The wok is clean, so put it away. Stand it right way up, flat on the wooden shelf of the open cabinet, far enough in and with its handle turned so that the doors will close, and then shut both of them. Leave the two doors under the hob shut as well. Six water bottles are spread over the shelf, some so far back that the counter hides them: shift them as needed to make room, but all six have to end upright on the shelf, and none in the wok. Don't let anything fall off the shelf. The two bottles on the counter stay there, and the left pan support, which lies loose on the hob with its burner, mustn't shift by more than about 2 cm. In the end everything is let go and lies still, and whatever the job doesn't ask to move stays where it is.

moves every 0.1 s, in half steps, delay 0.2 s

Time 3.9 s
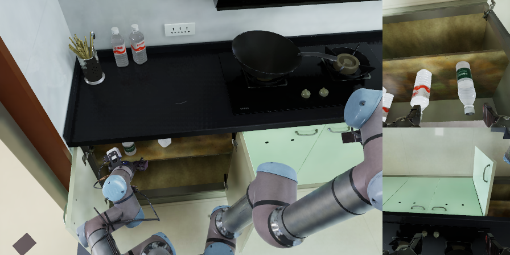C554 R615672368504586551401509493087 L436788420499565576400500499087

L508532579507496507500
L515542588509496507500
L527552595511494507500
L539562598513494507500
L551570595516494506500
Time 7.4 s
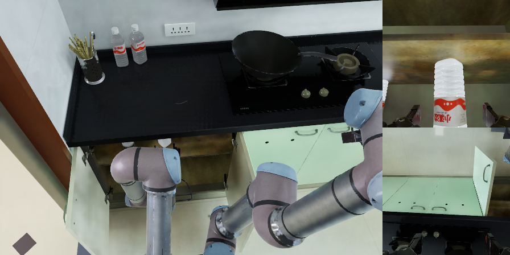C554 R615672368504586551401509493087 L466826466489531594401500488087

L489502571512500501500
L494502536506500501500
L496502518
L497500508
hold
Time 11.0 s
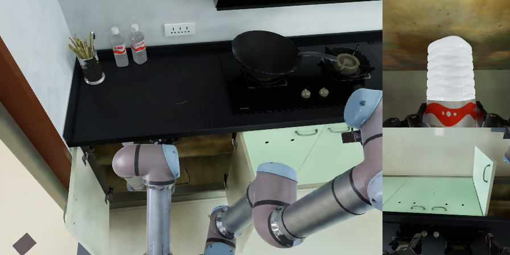C554 R615672368504586551401509493087 L464823485489521597401500488068

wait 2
L535504511500508500490
L627508535500526500490
L750512555500550500490
L732514549498546500490
L813514545498560500490
L740512528498546500490
L778510513500552502490
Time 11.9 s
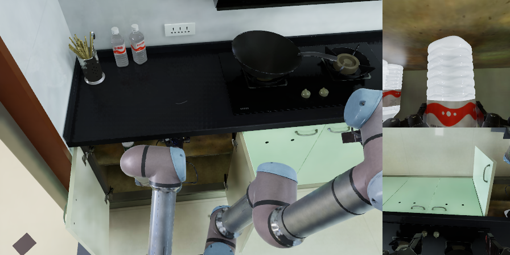C554 R615672368504586551401509493087 L485823490503520598400500503068

L707508504500540502490
L689506496500536502490
L627506496500524500490
L583506496498516500490
L546506499498508500490
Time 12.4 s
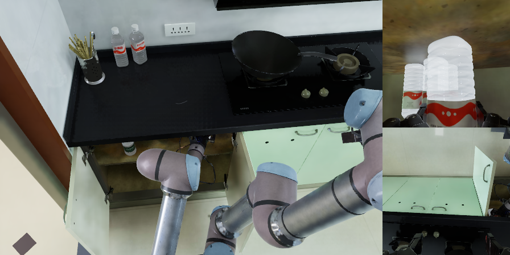C554 R615672368504586551401509493087 L520824492526520594404500527068

L522506498
L510506499
L506506501
L502506500
L500506500
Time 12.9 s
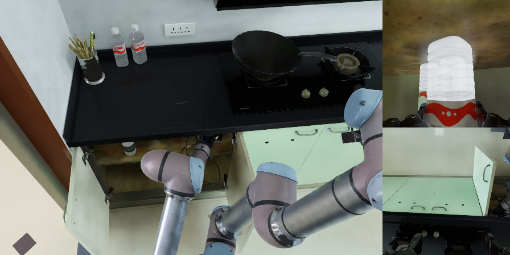C554 R615672368504586551401509493087 L528824492531521593405500531068

hold
hold
hold
hold
L498500500
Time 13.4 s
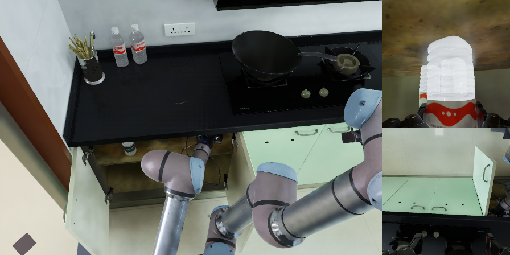C554 R615672368504586551401509493087 L529825492531521593405500531068

L498502500
L498504500
L500506500
L500508500
L500508500
L500506500
L500502502500500500519
L500502502502500500519
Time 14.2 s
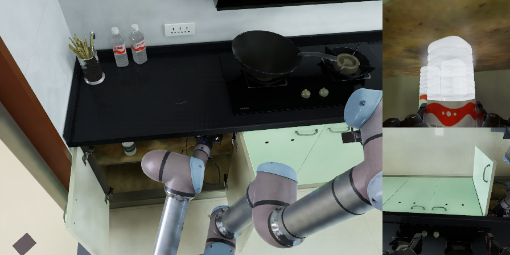C554 R615672368504586551401509493087 L528826492531521593405500531068

L502500502500500500519
L502500500500500500519
L502502500500500500515
hold
hold
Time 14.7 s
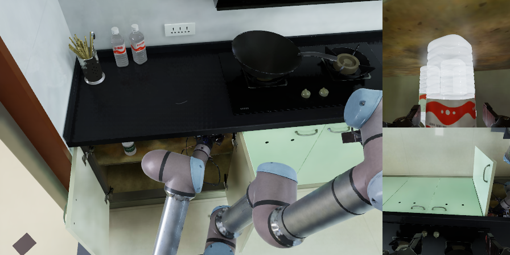C554 R615672368504586551401509493087 L528826492531521593405500531087

hold
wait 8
L490494475
L472482419
L453466361
L449456346
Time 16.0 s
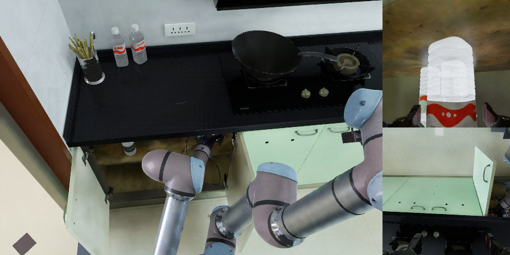C554 R615672368504586551401509493087 L528827491531521593405500531087

L458464375
L472474417
L482482454
L490488477
L495492489
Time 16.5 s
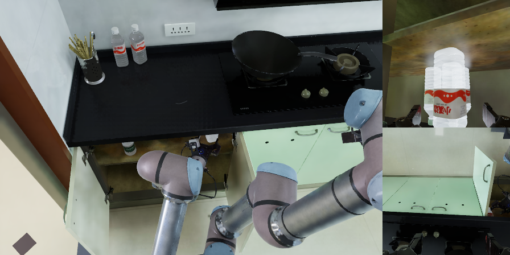C554 R615672368504586551401509493087 L522823473531521593405500531087

L498492496
L500494500
L500496502
hold
hold
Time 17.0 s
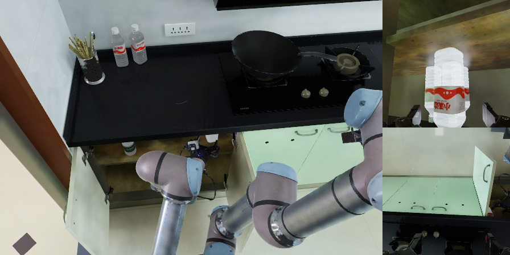C554 R615672368504586551401509493087 L522822471531521593405500531087

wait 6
L497498490496498502500
L486488462488490501500
L466472420478478504500
L441456366467464507500
L406448308458452514500
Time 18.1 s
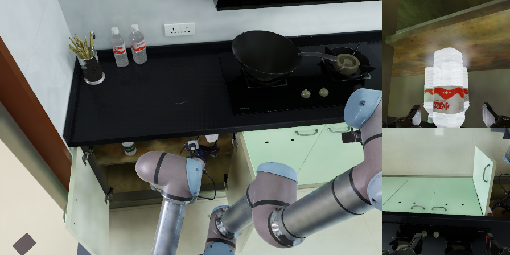C554 R615672368504586551401509493087 L521821470529523593405500530087

L373450256456444520500
L391462296466456519500
L369468274470456523500
L360474271473458526500
L387482320482468520500
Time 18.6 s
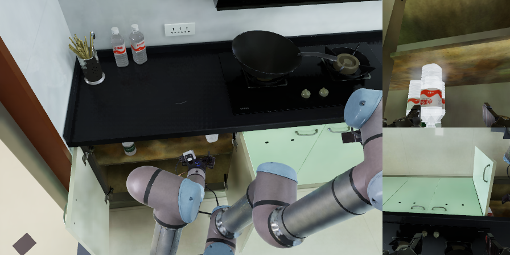C554 R615672368504586551401509493087 L508815444506542590400498508087

L386484328484470521500
L409490366490478517500
L433492405493484513500
L458494440495490508500
L477496468497494506500
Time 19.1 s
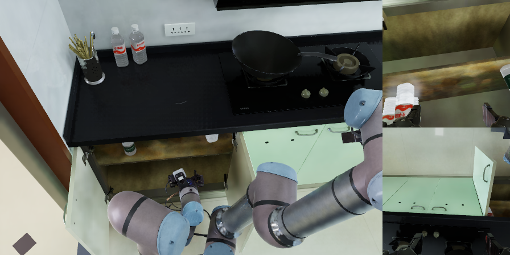C554 R615672368504586551401509493087 L491812417486551585401486491087

L488498483
L495498491
L496498496
hold
hold
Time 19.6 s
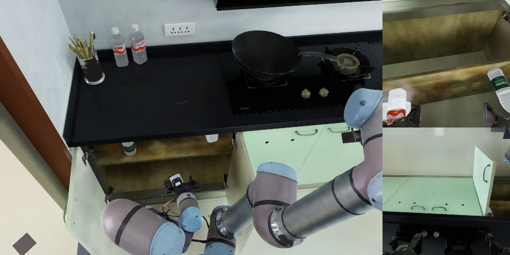C554 R615672368504586551401509493087 L487811411481552583402483488087

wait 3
L500500502
L493500509498500502500
L484500521494500503500
L471500533489500507500
L457496546483500510500
L440494556479500512500
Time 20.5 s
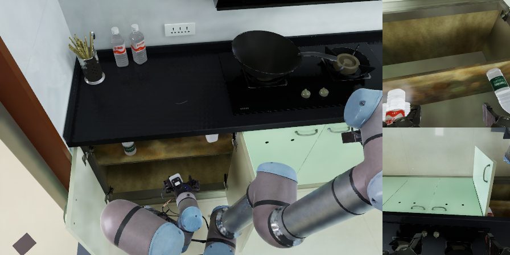C554 R615672368504586551401509493087 L486811412481552583402482488087

L423490565474500516500
L405486569470500515500
L389482569466500515500
L373476564462500514500
L358468556459502512500
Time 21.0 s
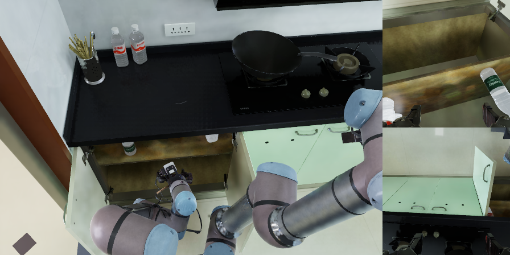C554 R615672368504586551401509493087 L476810420477560577404475491087

L345460545457502508500
L334452530457502504500
L328444513458504500500
L326438493460504496500
L330430473463504492500
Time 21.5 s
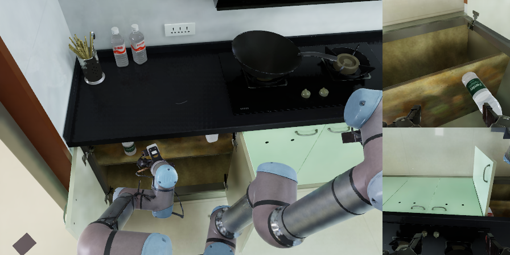C554 R615672368504586551401509493087 L455806428473574562405468498087

L338422454465504489500
L350416435470504483500
L363410420474504481500
L380406408478504478500
L401404400484504476500
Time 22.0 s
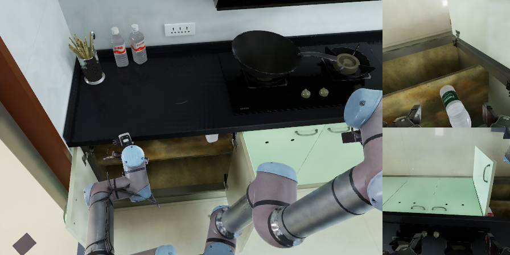C554 R615672368504586551401509493087 L430795425478585547404472506087

L420404396488504475500
L440406396492502475500
L458410399498502478500
L475414405500500478500
L488420414504500480500
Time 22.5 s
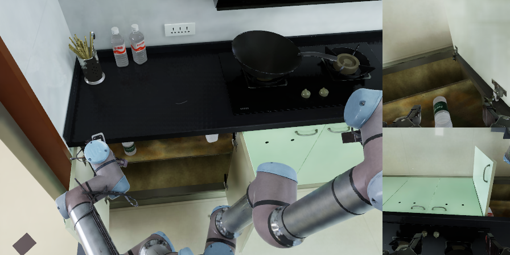C554 R615672368504586551401509493087 L415781410490591540402485509087

L497428425506500482500
L504436436508500485500
L507446448507500489500
L510456461507498491500
L509468473505498494500
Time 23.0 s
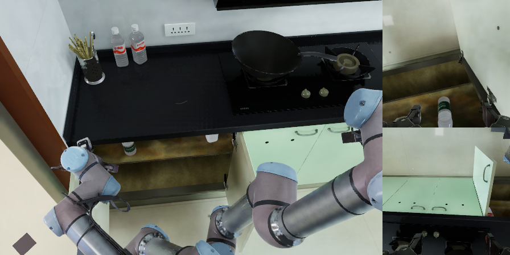C554 R615672368504586551401509493087 L412770397499591541401495509087

L506480482
L503488490
L500494496
L500496498
hold
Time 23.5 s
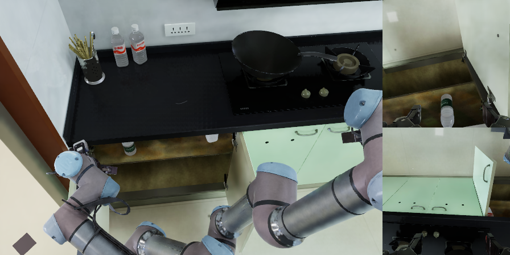C554 R615672368504586551401509493087 L413766393501590543400497508087

hold
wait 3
L494502499498504498500
L486506499496508498500
L476508498492514495500
L466512495491520493500
